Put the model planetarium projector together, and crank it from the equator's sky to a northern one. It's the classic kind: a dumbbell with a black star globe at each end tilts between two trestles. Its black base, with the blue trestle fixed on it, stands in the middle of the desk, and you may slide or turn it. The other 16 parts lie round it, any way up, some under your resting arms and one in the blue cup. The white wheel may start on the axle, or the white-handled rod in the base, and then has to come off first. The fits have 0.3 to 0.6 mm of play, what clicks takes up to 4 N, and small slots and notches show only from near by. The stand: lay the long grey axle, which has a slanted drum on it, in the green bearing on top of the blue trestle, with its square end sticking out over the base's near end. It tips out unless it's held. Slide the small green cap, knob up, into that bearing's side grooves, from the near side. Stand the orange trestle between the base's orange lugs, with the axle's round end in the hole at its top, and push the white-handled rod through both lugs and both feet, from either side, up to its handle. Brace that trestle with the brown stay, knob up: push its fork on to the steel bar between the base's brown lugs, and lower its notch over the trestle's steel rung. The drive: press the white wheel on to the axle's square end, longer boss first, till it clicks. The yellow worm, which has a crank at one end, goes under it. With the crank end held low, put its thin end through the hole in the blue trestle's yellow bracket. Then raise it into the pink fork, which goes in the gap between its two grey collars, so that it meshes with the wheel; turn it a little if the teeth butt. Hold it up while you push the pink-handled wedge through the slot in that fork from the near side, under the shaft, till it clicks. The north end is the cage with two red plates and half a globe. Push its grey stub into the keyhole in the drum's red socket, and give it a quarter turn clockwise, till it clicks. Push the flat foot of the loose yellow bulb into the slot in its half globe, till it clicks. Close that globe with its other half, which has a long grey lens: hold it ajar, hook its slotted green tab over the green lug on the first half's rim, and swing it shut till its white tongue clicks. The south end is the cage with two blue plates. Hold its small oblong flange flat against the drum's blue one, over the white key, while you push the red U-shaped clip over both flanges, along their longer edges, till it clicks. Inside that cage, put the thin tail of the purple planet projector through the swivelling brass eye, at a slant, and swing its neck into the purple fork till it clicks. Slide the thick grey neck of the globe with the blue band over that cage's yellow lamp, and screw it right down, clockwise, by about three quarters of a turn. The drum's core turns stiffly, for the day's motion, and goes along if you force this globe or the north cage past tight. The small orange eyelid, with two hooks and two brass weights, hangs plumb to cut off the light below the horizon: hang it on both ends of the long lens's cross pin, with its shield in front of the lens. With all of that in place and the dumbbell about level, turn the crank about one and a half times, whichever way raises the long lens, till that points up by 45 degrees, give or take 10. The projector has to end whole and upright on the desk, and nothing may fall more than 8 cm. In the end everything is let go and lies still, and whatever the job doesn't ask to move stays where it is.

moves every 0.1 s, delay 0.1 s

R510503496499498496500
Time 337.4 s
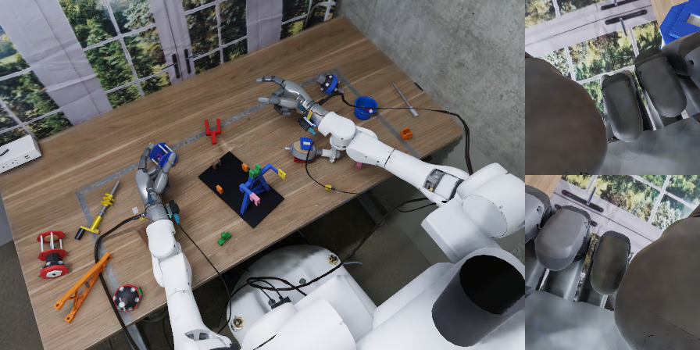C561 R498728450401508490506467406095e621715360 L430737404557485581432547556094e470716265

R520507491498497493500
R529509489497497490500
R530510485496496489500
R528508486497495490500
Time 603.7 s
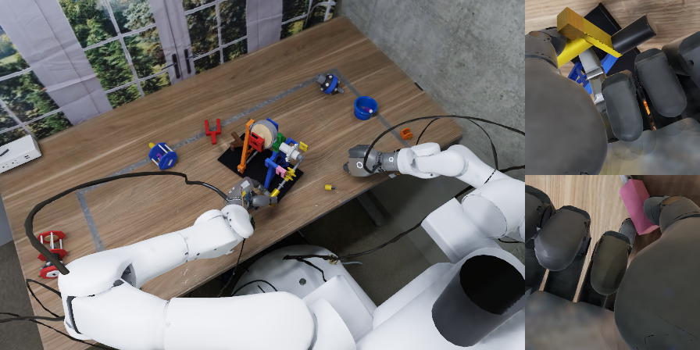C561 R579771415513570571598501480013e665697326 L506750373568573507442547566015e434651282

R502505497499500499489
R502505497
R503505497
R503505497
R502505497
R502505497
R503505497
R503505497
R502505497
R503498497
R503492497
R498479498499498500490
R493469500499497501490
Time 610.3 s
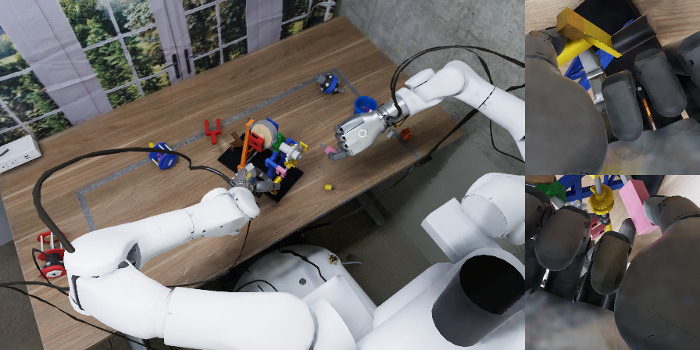C561 R551727396452583527584535542013e660676363 L508744381566574506440549563015e436647290

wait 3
L499497500498500501490
L499494500497500503490
L499493500497501504490
L499495500498501503490
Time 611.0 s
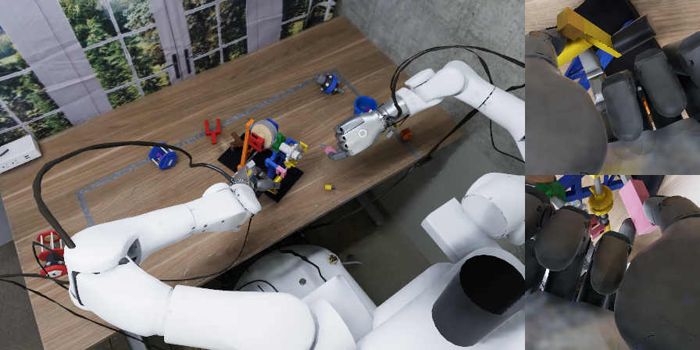C561 R551727396452583527584535542013e660676363 L508743380564576503438549561015e436645292

L499496500
L500496500498500501490
L500496500498500502490
L500496500
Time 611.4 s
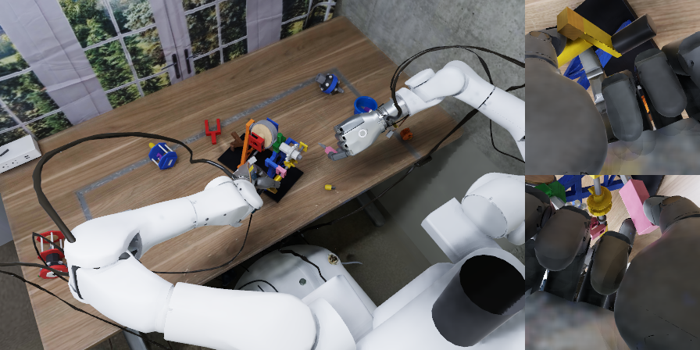C561 R551727396452583527584535542013e660676363 L508742380563578501437550560015e437643293

L500496500499500502490
L500495500498500502490
L500495501
L500496501498501502490
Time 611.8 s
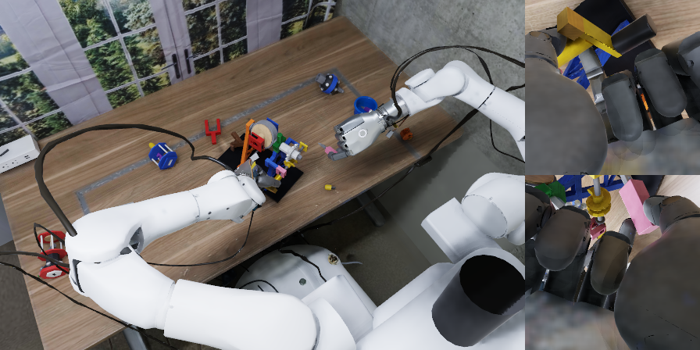C561 R551727396452583527584535542013e660676363 L508741380561579499436550559015e438641295

L500496501
L500495501499500502490
L500495501499500501490
L500495502499501502490
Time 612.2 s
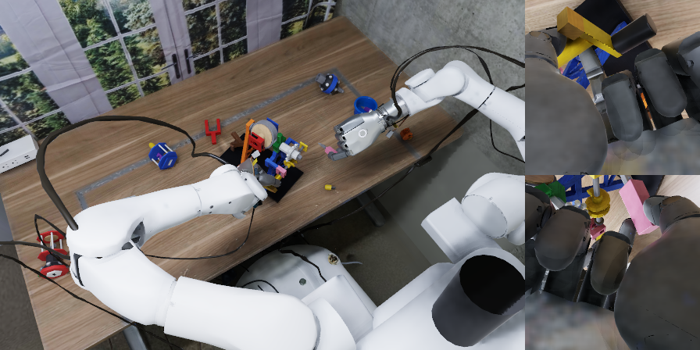C561 R551727396452583527584535542013e660676363 L508740380559580497435550557015e439639297

L500495502498500502490
L500495502
L500495502499500502490
L500495501
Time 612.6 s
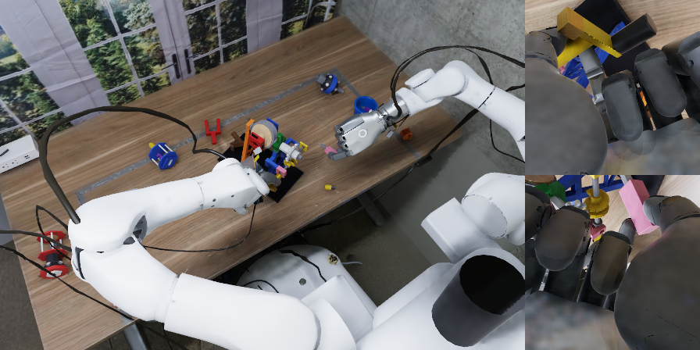C561 R551727396452583527584535542013e660676363 L508738380558582494434550556015e440637299

L500495502499501502490
L500495501
L500495501499500502490
L500495501498500502490
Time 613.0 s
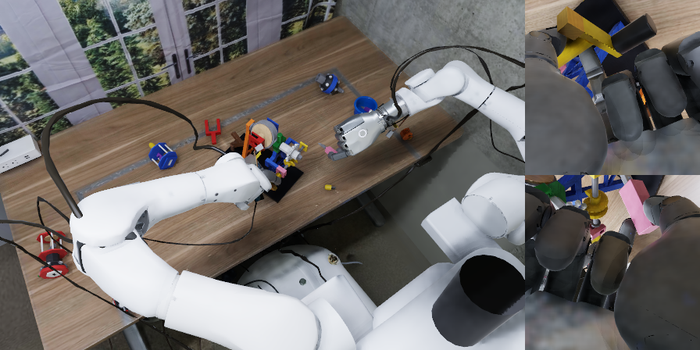C561 R551727396452583527584535542013e660676363 L508737380556583493433550555015e441635301

L500495502
L500495502499501501490
L500496501498500502490
L500495501
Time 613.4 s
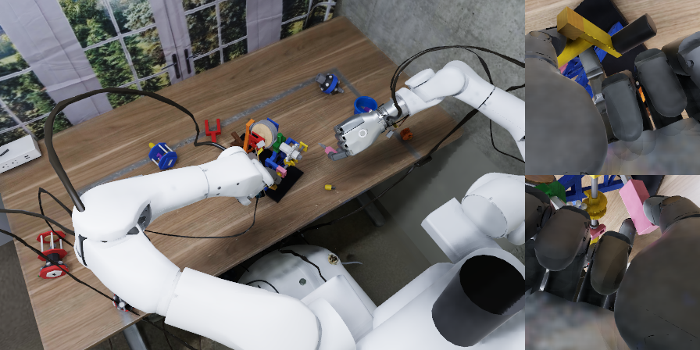C561 R551727396452583527584535542013e660676363 L508736380554583491432550554015e442633302

L500495502499501502490
L500497501
L500498501
hold
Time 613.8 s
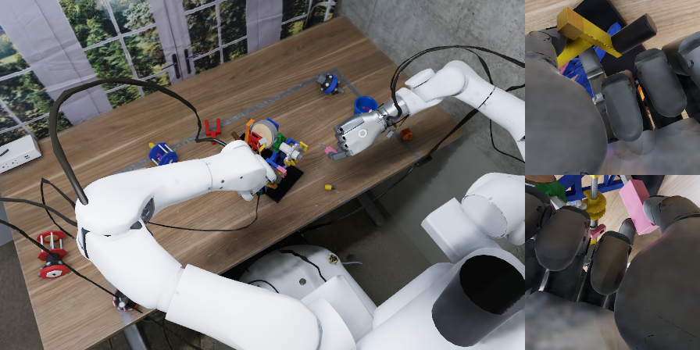C561 R551727396452583527584535542013e660676363 L508735380553584489431550553015e443632304

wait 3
R510502502503498500490
R520504504506496500490
R520507497511494500490
R516509491515492499490
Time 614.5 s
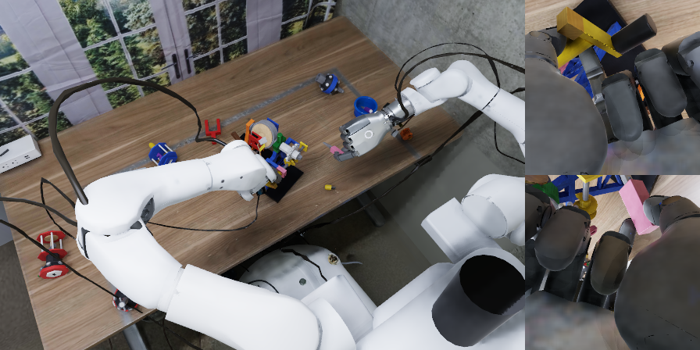C561 R556728397451582531582531548013e661676360 L508735380552584489431550553015e443631304

R502509478516491499490
R489509470516490500490
R480507466513491500490
R477506468510493500490
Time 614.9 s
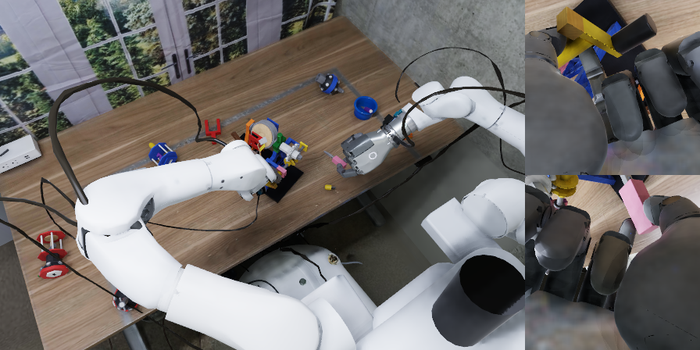C561 R555733388448573543575516564013e665679353 L508735380552584489431550553015e443631304

R476505468508494500490
R485503479505496500490
R483501481504497501490
R478502479506497500490
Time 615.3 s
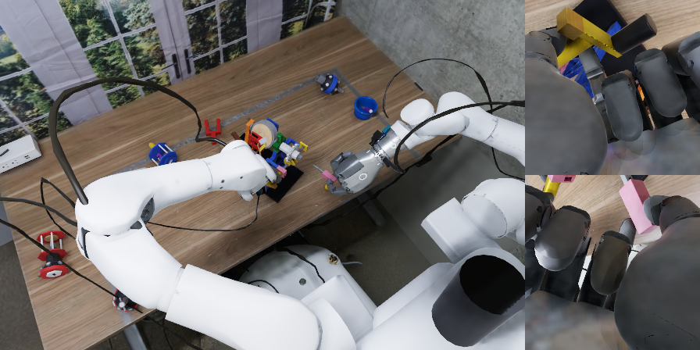C561 R548734379446570547572510569013e664680353 L508735380552584489431550553015e443631304

R476502473505495500490
R484501481503496501490
R485501487502498501490
R484501490502499500490
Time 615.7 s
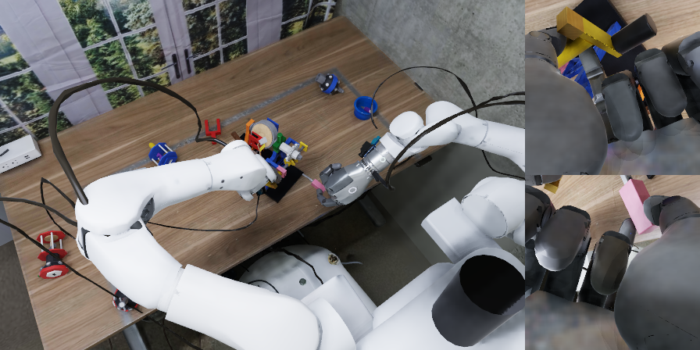C561 R540735372444567549569505572013e662680357 L508735380552584489431550553015e443631304

R485500489502498500490e488512510
R488500491e489516506
R490500493
R492499498
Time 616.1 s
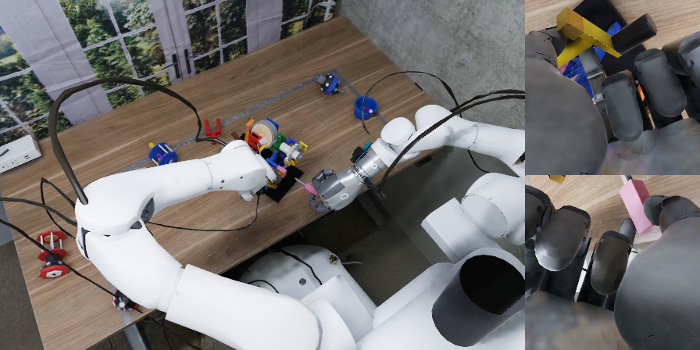C561 R535736369444566550568503573013e658683361 L508735380552584489431550553015e443631304

R493499500
R492500502
R492500503501500500490
R492500502
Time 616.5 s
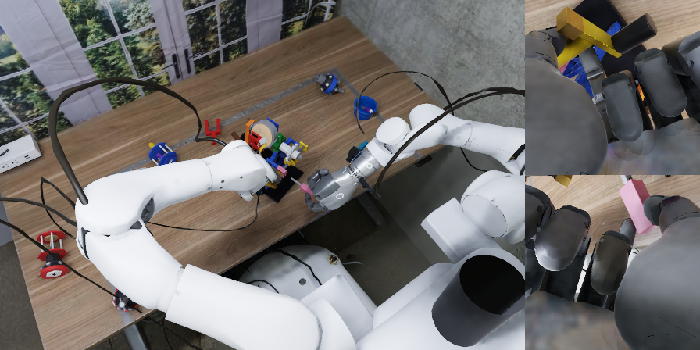C561 R533736370443566550568503574013e656684363 L508735380552584489431550553015e443631304

R495499500
R498499499
hold
hold
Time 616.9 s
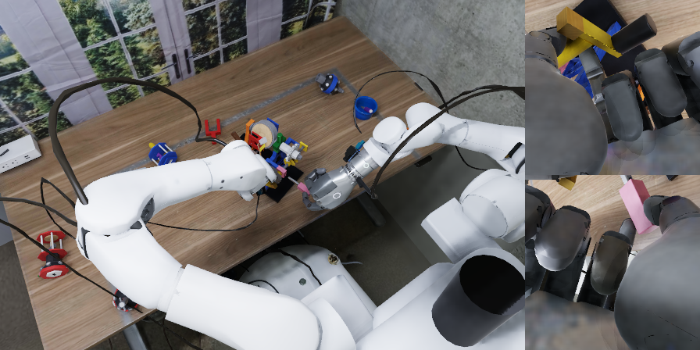C561 R531736370443565550568502574013e654685365 L508735380552584489431550553015e443631304

hold
R499499501497498501490
R499499502496497501490
R499498506496498501490
R498498505496498500490
R498499505
